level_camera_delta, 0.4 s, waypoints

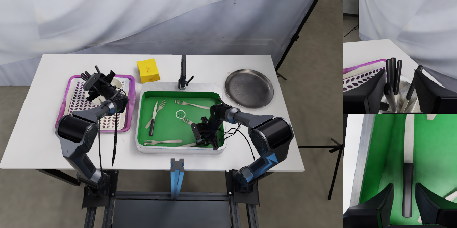R 156 931 356, -13 98 -15, -24 11 96, 31. L -354 764 584, -67 25 70, 64 -27 72, 42. Camera 974, 0 88 47, 100 0 0

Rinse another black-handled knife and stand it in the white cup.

R496520502503502502501 L520485480500501500499
